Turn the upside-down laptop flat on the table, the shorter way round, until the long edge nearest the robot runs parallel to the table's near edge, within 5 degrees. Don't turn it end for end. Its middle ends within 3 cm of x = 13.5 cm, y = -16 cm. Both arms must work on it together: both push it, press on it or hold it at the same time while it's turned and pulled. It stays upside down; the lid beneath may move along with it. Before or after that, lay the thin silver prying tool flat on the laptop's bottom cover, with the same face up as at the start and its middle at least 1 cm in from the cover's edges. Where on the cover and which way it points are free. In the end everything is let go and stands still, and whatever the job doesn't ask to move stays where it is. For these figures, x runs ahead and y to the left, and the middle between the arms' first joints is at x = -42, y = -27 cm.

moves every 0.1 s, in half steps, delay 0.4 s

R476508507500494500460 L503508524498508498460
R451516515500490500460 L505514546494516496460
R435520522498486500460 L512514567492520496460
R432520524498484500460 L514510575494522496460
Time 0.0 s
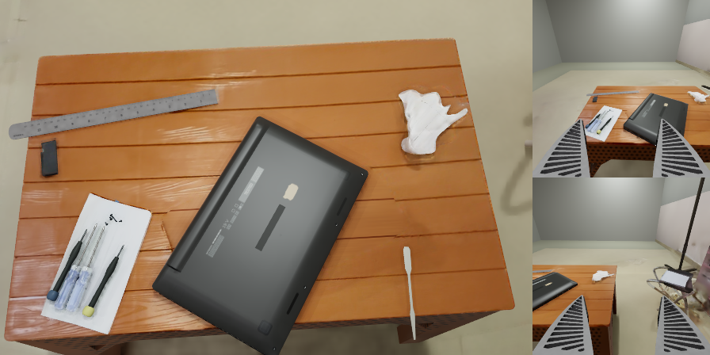C568 R598623244496533594600497505119e588577085 L466624240493533594600500508119e477574077

R434518524500484500460 L514508573496522496460
R432520524500486500464 L512512573494520494464
R431520524500486500480 L512512573494520494480
R434518524500486500495 L510510573494522496495
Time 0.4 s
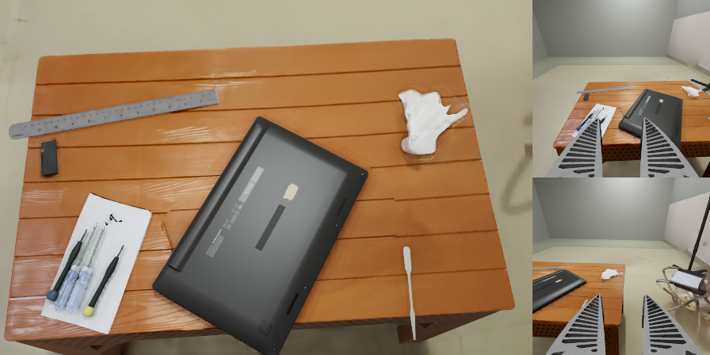C568 R589626247490534593599497512055e590580087 L467628248503538592600498498055e471585084

R434520524500484500506 L508512571494522496506e422540604
R431520524500484500505 L508514573494522496500
R433520522500484500505 L506514568494522498500
R434522524500484500505 L504514566492522496500
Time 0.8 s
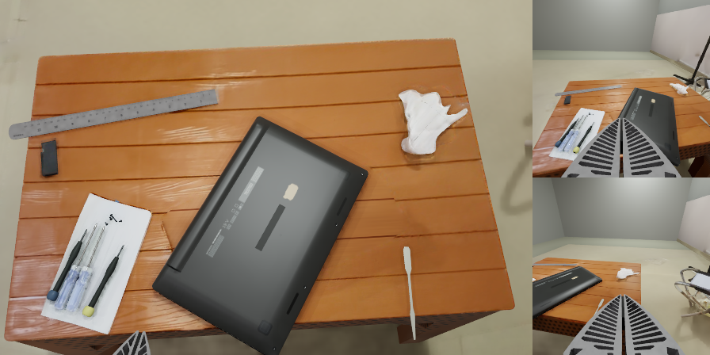C568 R574631252479535591597498523002e594590092 L470632263520543588598492482002e457601104

R432526524500482498500 L508516565492522496500
R434524524500482498500 L504516564492522496500
R436526524500484500500 L504518564494520496500
R436528524500486500500 L502518568496518496500
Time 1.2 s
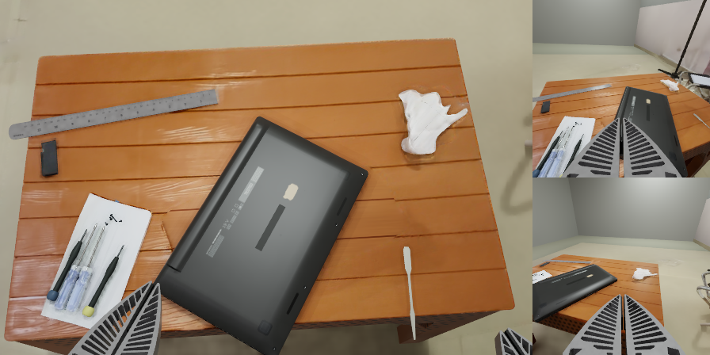C568 R561636255469535588594498533003e597598099 L472637275535546582594487468002e443605123

R439530523500488500500 L504516566496516498500
R439532523500488500500 L500518566496518498500
R439534523500486498500 L498520568494518496500
R441532523500486498500 L492520568496516498500
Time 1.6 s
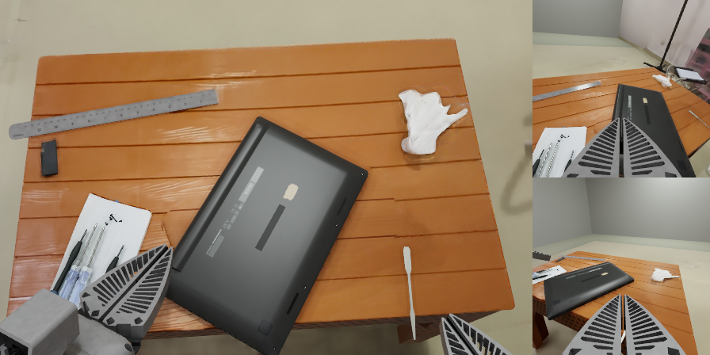C568 R549641259460536584590498544003e598605107 L474643287548549573588481455002e433603141

R445532523500486500500 L492518568496516498500
R449532521500488500500 L494518562496516498500
R455522519502490500500 L491508558498512498500
R463516516502492500500 L493502548500510498500
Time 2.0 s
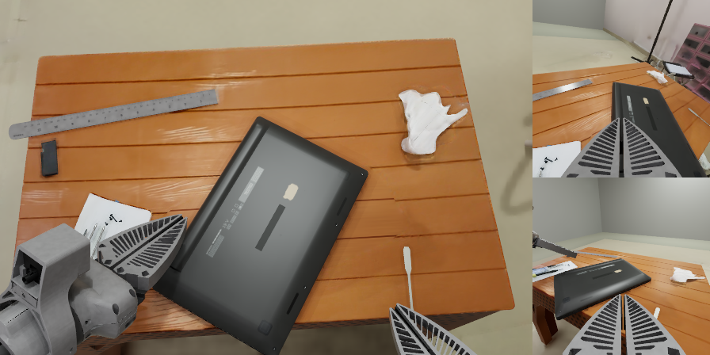C568 R537649263453537580586498551003e598611115 L476649298558551563580476446002e428598159

R475510511502494500500 L496500532500508498500
R479508509500494500500 L497500526
R478506507 L499502524500506500500
R480508507500496500500 L503504520500506498500
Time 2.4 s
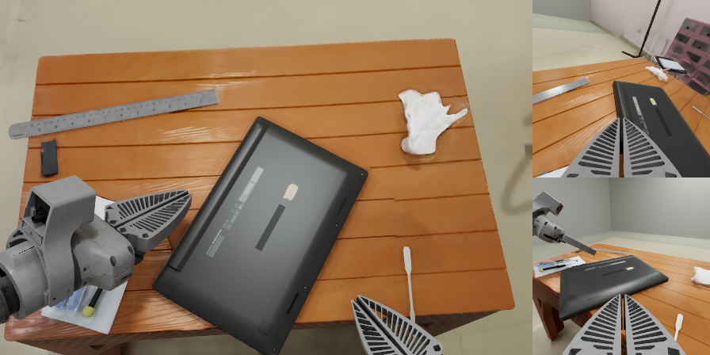C568 R529655266447537576582498557003e597615122 L477655306565552555574472439002e427593175

R486510505 L501498520500504498500
R488506505502496500500 L503502514
R488502505 L501500512500504500500
R488502505 L501502510e499480526
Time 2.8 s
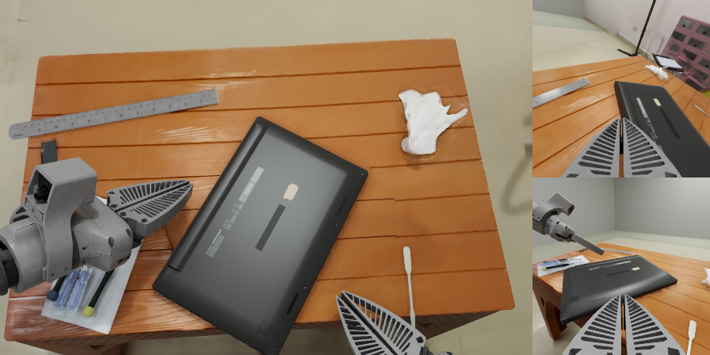C568 R526656267445537575580499559003e597616125 L477656310567552552572471437002e428591182

R486502503500496502500 L501500512500504498500e499478526
R488500503 L493498516
R494498504 L497492512
R496496504 L502496504
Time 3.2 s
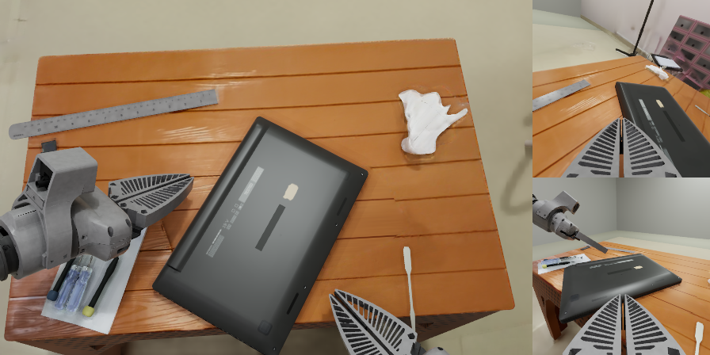C568 R524659268444537574579498561003e597617127 L478658312569552550569470435002e429588187

R496496502
R496496502
R496496502
R496496502
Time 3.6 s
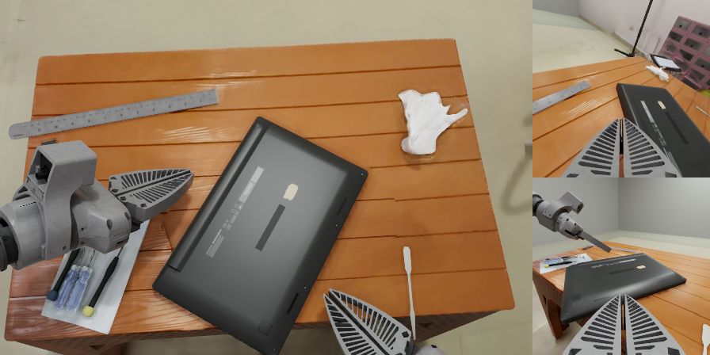C568 R523659268443537573579499562003e597618128 L477657314570552550569470434002e429586190

R498498500
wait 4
R498512500 L504512498
R498526500 L508522494
R496528502 L508528492
R494524506 L506530492
R492516508 L508524492
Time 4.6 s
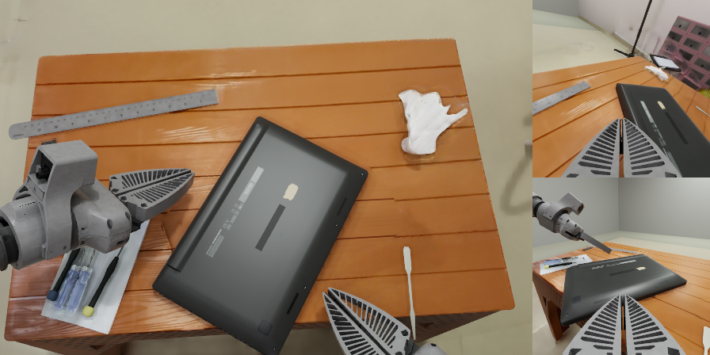C568 R522659268443537573578499562003e596618129 L477658314570551549569470434002e429587190

R489512509 L510520493
R489506511 L512512493e496498496
R491500512 L510504495e494496494
R493498510 L502500494
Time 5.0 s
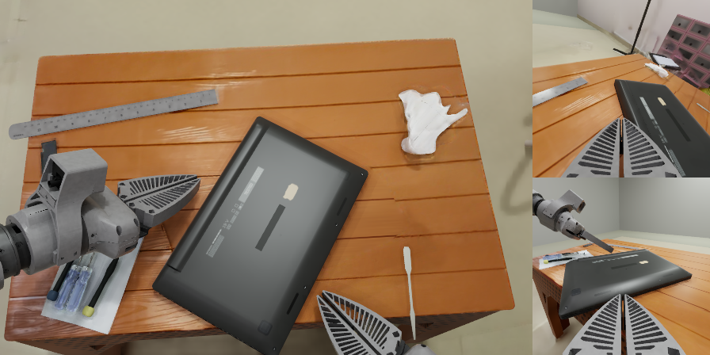C568 R521665268442537573578499562003e596618129 L479662312570551549569470434002e430588190

R496500508 L504500494
R498502502 L504502496
R496504494 L508502496
R495504488 L512502497
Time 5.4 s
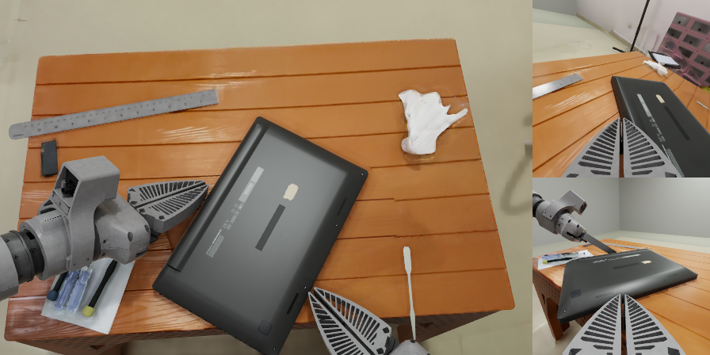C568 R518665270442536573578499562003e595619131 L482663311570552549568470433002e430588189

R491504483 L516502497
R489504479 L518504497
R487504475 L520504497498502498505
R487504475 L520504495498502498505
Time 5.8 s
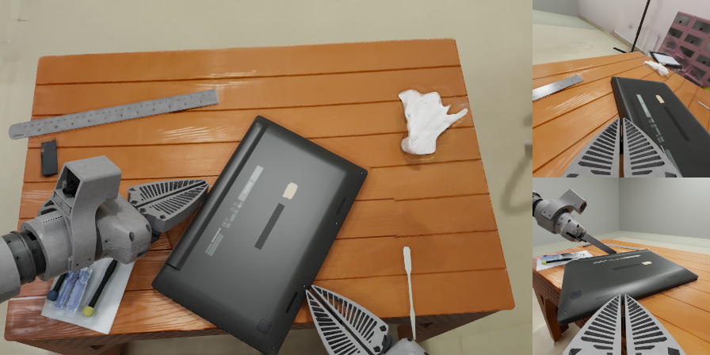C568 R517665270443536574579499562003e594619131 L482663312569552550569471434002e430589188

R487504477 L520504495498500498505
R489506481 L516504495498500498505
R491506483 L514504493496500498505
R491506483 L516506493
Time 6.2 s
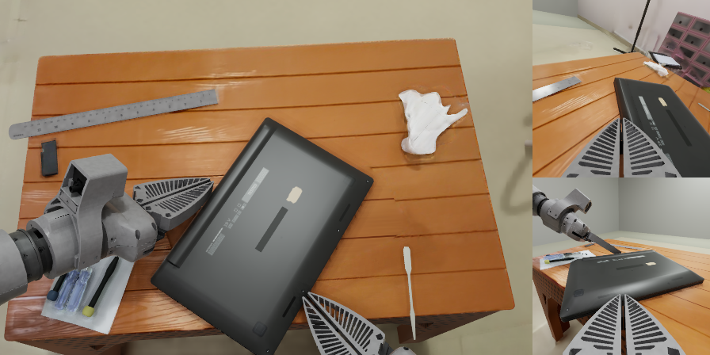C568 R516665267443536574579498562002e594618129 L484663312570552550569471434002e430589189

R489506481 L516506493
R489506481 L518506493
R489506481 L518506493
R493506486 L514506493
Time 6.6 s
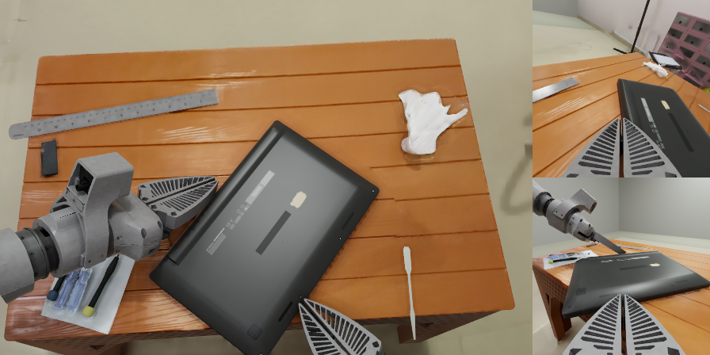C568 R515665265443536574579498562002e593617127 L485663313569552550569471434002e430589189

R497506490 L511506491
R496506492 L509506490
R496506492 L509506490
R498506494 L509508490
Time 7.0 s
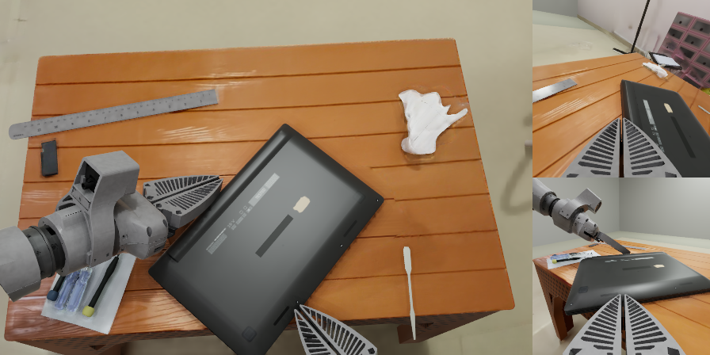C568 R513665263443536574579498562002e593617126 L487662313569552550569471434002e431590189

R498506494 L509508490
R498506494 L509508490
R498506494 L509508490
R498506494 L509508490
R505488488498498498500 L496484502498496500500
R513470483496498498500 L483462513498490500500
R528458500494496498500 L469456490498480502500
R541458518494496498500 L462464458496474504500
R529470520 L481498451494484502500
R522484537494496498500 L493516454494482504500
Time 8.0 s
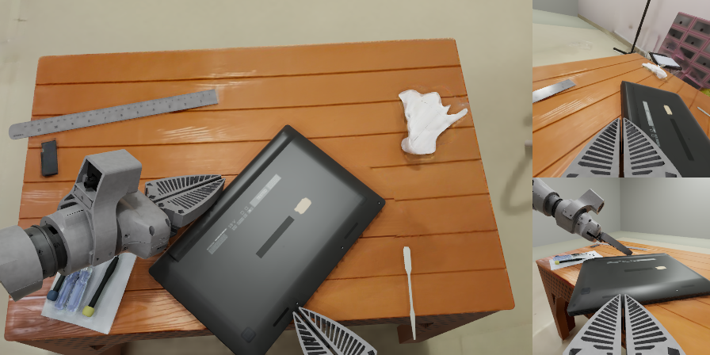C568 R513661262442536573578499563003e594617126 L486659314568552552571471436003e430590186

R527492558488490497500 L490508461496470504500
R525486556492492498500 L502512460496478502500
R523490559494492496500 L507518450494478502500
R524500566490492495500 L495508450496470502500
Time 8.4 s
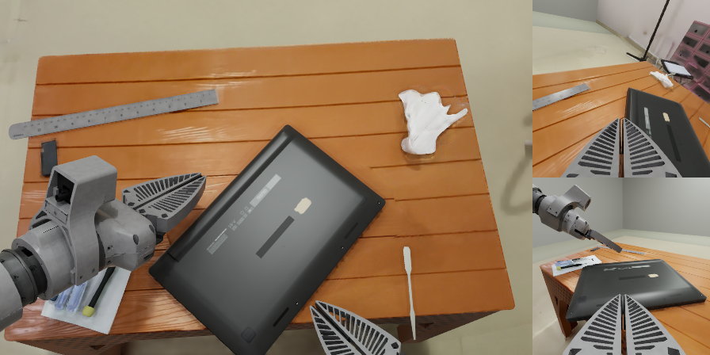C568 R518656264440539570576501565003e596618129 L480652311559553560580472446003e427593175

R525496560492494496500 L505512454496478500500
R523494559494494498500 L505516448494478500500
R524500568492492498500 L493508444496470504500
R525498560494496498500 L503510448496476502500
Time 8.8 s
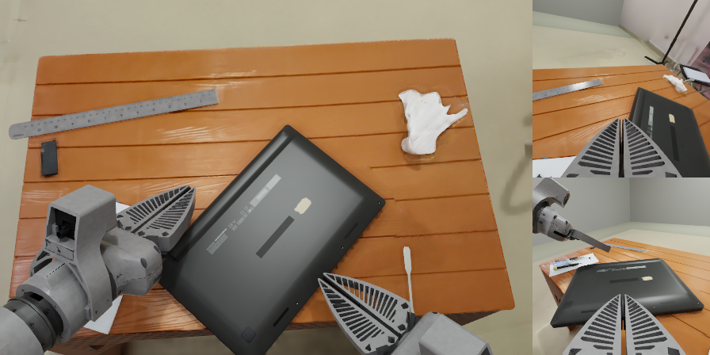C568 R522655274436545562571505570003e597622144 L477652305545555570589474463003e431601163

R524494562494496498500 L505510446496476500500
R524500566492494498500 L491506439496470502500e560530433
R525498560494496496500 L497510448496476502500e541516444
R524494562494496498500 L495512450496476502500
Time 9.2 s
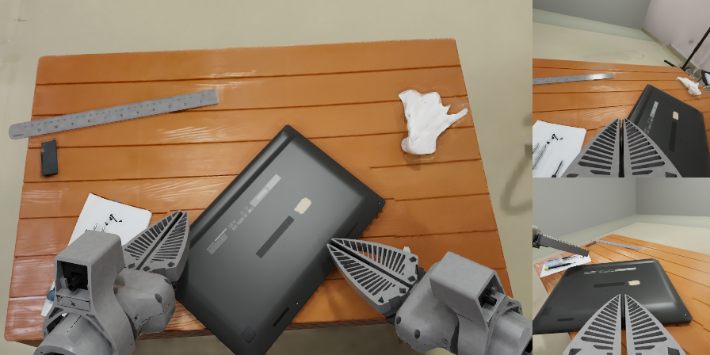C568 R526654287433549556567508574003e600623164 L476653296529557577595476482003e442611150

R524498568492492498500 L493506448498470504500
R521498557494494498500 L498506458498476502500
R519492561494494498500 L498508460498476500500
R518496565490490497500 L488504457498468504500e555504457
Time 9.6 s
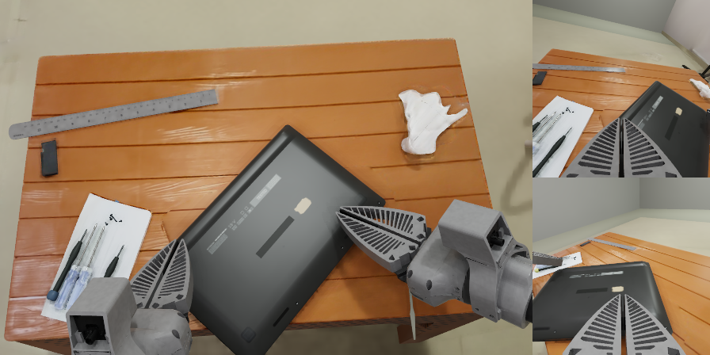C568 R529654297431553550564512576003e601620179 L474653287513559580598478500003e453616140

R521492561494492498500 L494504464498476502500e536500466
R521488559496494498500 L496506468498480500500
R515496549494494498500 L494506468498480502500
R517494551 L494506468498482502500
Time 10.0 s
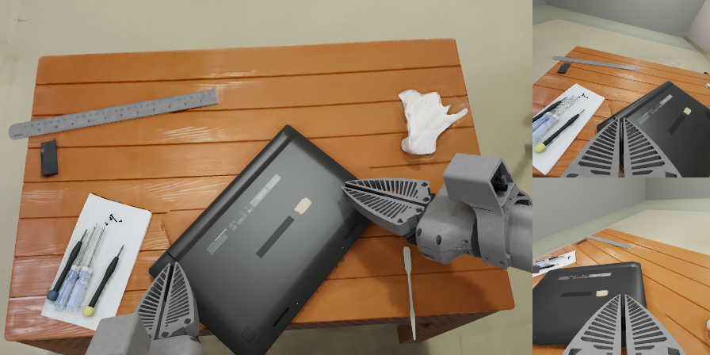C568 R532656307429557541559517579003e603614194 L472654279495559580596481520003e465619133

R514494543498498500500 L492504473500484502500
R507496524 L493504484500490500500
R505500516 L495510484
R503506510500498498500 L493512482498496502500e493494482
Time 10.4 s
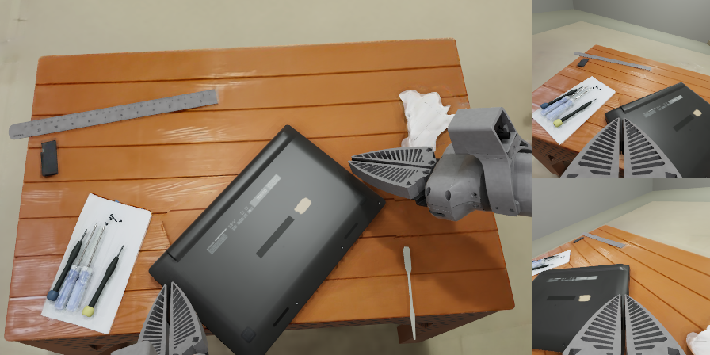C568 R535656316428559536556519581003e603607206 L472654274486560579593482531003e471619128

R504508508 L493512480
R503504510 L495512484498496502500
R502506508 L497512486
R502506508 L495512486
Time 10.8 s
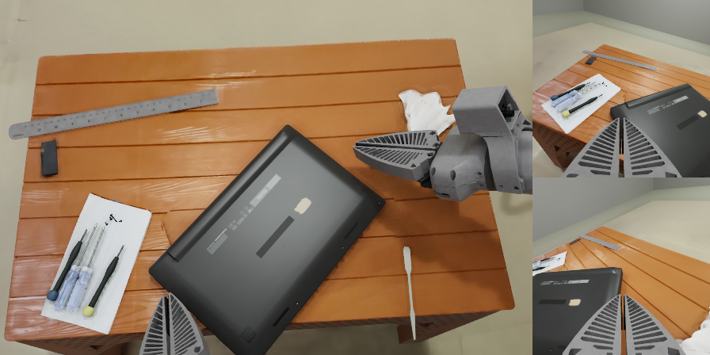C568 R537656320427560534555520581003e602603211 L470655271481560578591482536003e474618125

R502506506498498500500 L495512486500496500500
R502506506 L499510486
R504502508 L499508490
R502500504 L498506494
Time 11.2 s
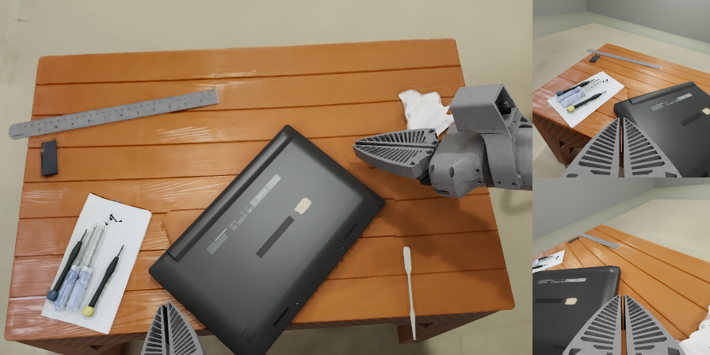C568 R537657321428560534555520581003e601602213 L470657269479560577591483538003e474617122

L498504496
L498504496
L498504496e508500500
L498502496
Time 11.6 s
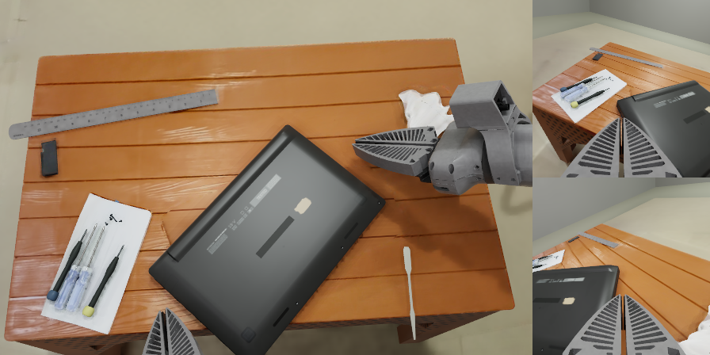C568 R537658322427560533554521581003e600601214 L470658267478560577590482539003e474617120

L500504496
hold
hold
hold
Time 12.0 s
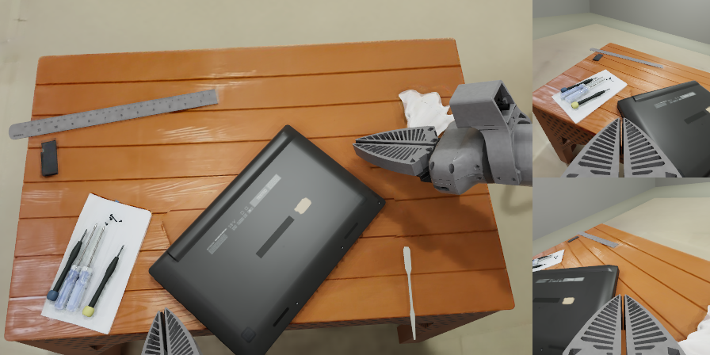C568 R537658322427560533554521581003e600601214 L469658267478559577590483539003e474617120

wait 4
R500514496 L502510502
R501528490 L506522502
R499536488 L510524507
R497534486 L508520508
R493526486 L509514513
R491522483 L511508517
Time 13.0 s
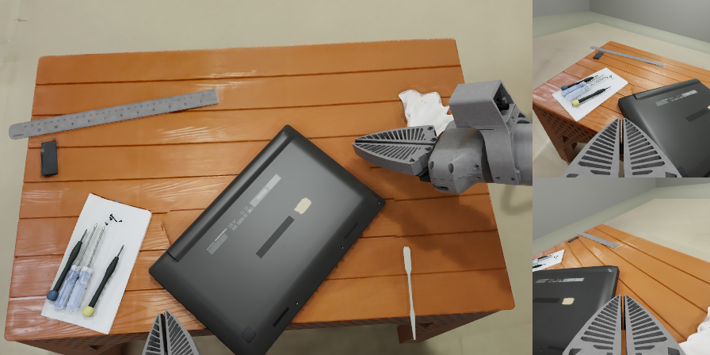C568 R537659322427560533554520582003e600601214 L470660267478560577590483539003e474617120

R491514483 L513500519
R491512483 L513496519
R493510484 L511496519
R493510484 L509496517
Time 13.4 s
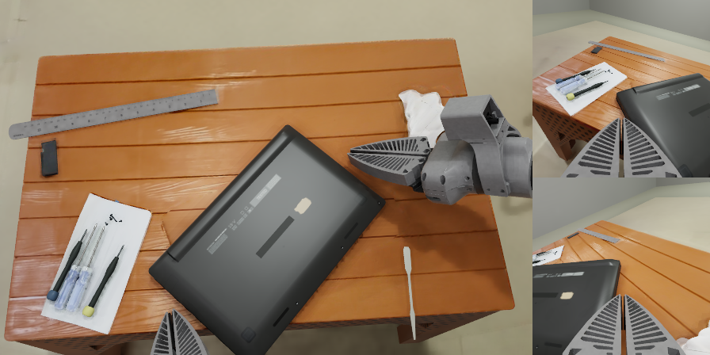C568 R536663320427560533554520582003e600603212 L471665268478560577590483539003e474617121

R499512480498506500500 L507494516500504500500
R503514476498508500500 L507492516500510498500
R506516472496506502500 L505492518502512498500
R510518473496506502500 L507490518502512498500
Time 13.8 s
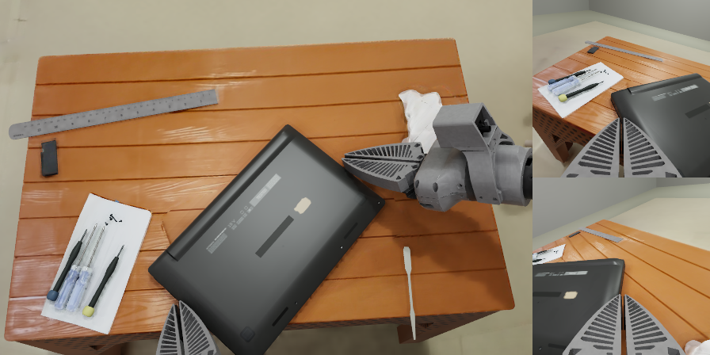C568 R534663319428560534554519582003e600605209 L472665271477560577590484540003e474618124

R512518471496508500500 L507492520502514496500
R512518469494510500500 L507492522502514496500
R512518467494510500500 L507494522502516498500
R512518465496510500500 L507494522502516498500
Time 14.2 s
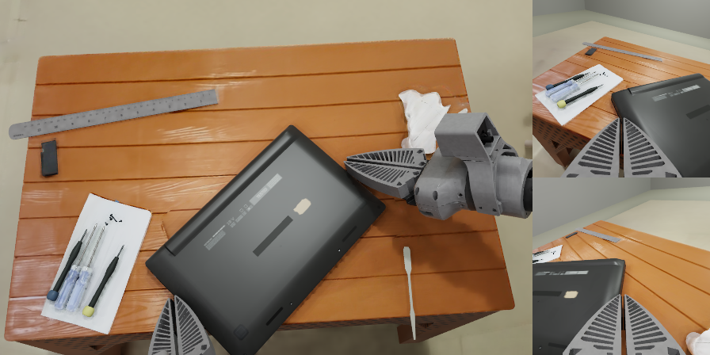C568 R535663317429560539558517579002e601609204 L471664273481561577592485535003e471618125

R510518463496510500500 L505496522502516498500
R510518463494510502500 L505496522500516498500
R510518463494512502500 L505496524500518498500
R508520460496512500500 L505496524500518498500
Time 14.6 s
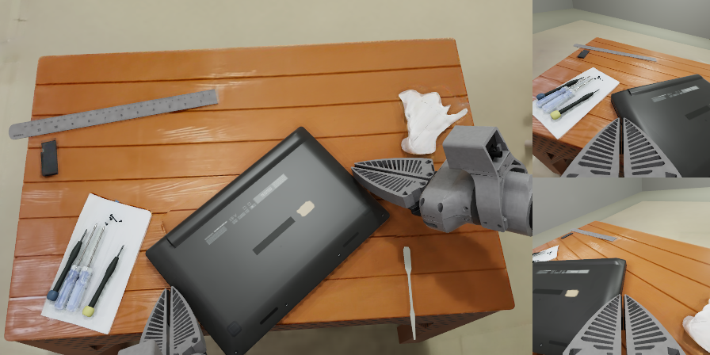C568 R538663314433560544564516575002e601612198 L470664276488560579595484527003e466618127

R506520458496512500500 L505496524502518498500
R507520456494512500500 L505496524502518498500
R507520456494512500500 L506496526500520498500
R505518456494512502500 L506496526500520498500
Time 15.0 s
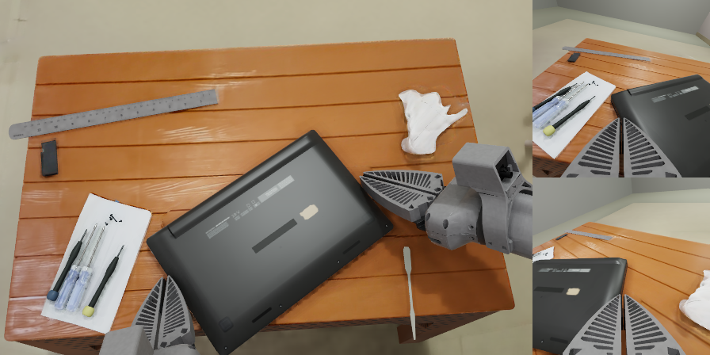C568 R540663310437560550570516570002e601616190 L468664279496561580597484517003e458616131

R503520454494512502500 L506496526500518498500
R503520454494512500500 L506496526500518498500
R501520454494510500500 L508496527502518498500
R499518454494510502500 L509496525502520498500
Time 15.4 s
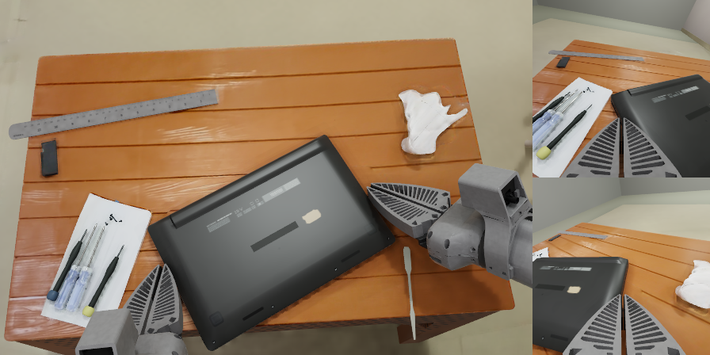C568 R542663306442560555575515564002e599619183 L467664283504560580599484507003e451614134

R497518454494510502500 L511496525500518498500e452470529
R495520454494510502500 L509494525500518498500
R495520456494510502500 L511494525500518498500
R495518456494510502500 L513494525502518496500
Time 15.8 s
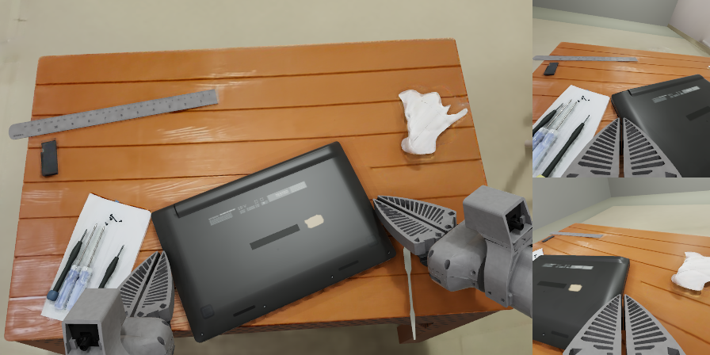C568 R543663301447560560581514557002e596622175 L466664287513560579599484496002e442610139

R492518457494510502500 L515494523502516496500
R490518457494510502500 L513494523502516498500
R486518459496508502500 L511494521500516498500
R484518459494506502500 L511494519500514498500
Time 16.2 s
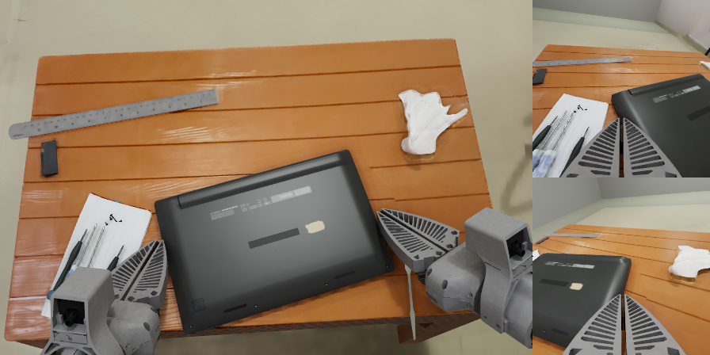C568 R544663295453560565586513550002e591623166 L466664292523561576597484484002e433604145

R484518467494502502505 L511492515502508498500
R486518469494502502505 L513492513502508498500
R488518469496502502505 L515494513502510498500
R486518469494502502505 L515494513502510498500
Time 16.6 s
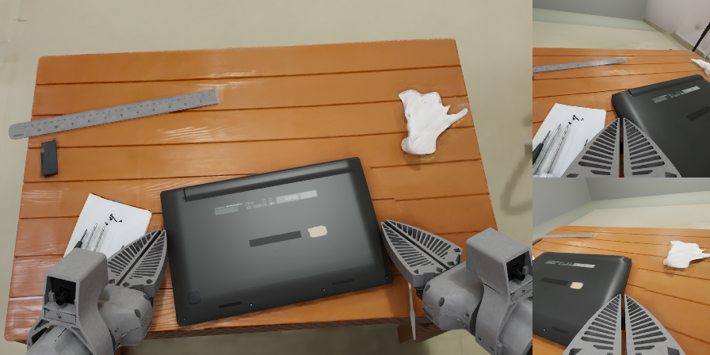C568 R544663292459560568590512543002e586623159 L466664295530561573595484475002e429600150

R486518469494502502505 L513494511500510498500
R486518469494502502505 L515494511500510498500
R486518471494502502505 L513494511500508496500
R485518475496500502505 L514494507502506496500
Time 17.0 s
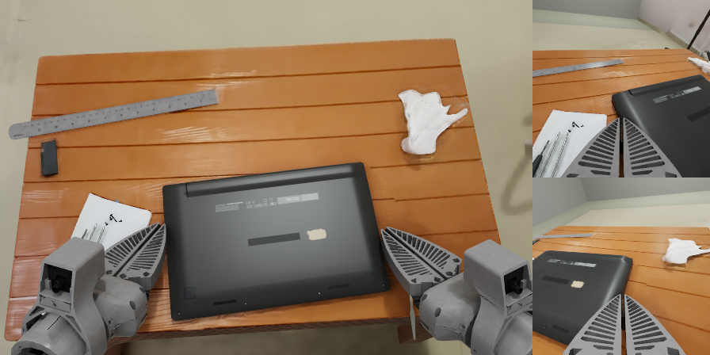C568 R544663290461560570591512540002e584622155 L466664297533561572594484471002e427598153

R485518479496498504505 L514494503
R487516481494498502505 L514494501
R487516481494498502505 L516494501
R487516481494496502505 L516494501
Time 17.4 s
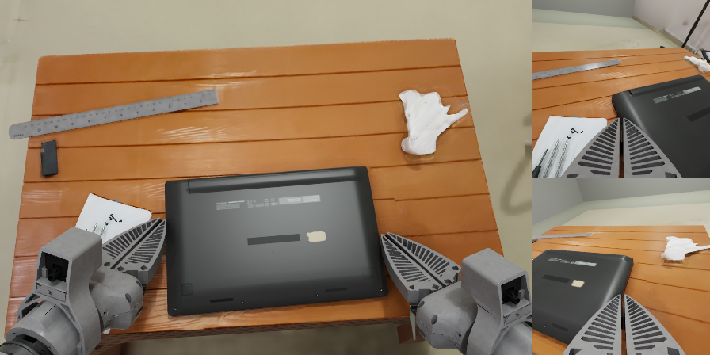C568 R544663288463561571592512538002e582622153 L466664299536561571593484467002e426596156

R487516483494496502505 L516494501
R487516483494496502505 L516494501
R487516483496498502505 L516494501
R487516483496498504505 L516494501
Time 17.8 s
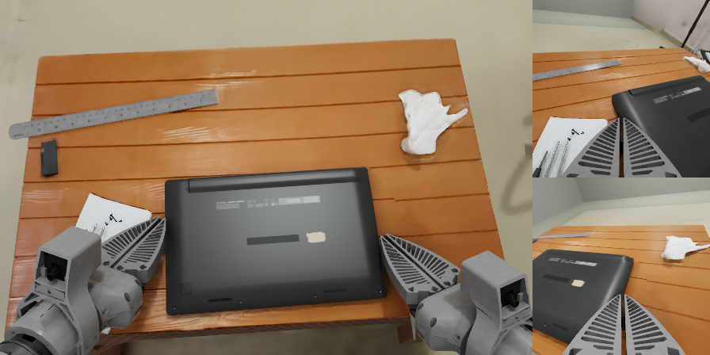C568 R543663287463561571592512537002e582622152 L466664299536561571593484467002e425596156

R487516483496498504505 L516494501
R487516483494498502505 L516494501
R487516483494496502505 L516494501
R487516483494496502505 L516494501
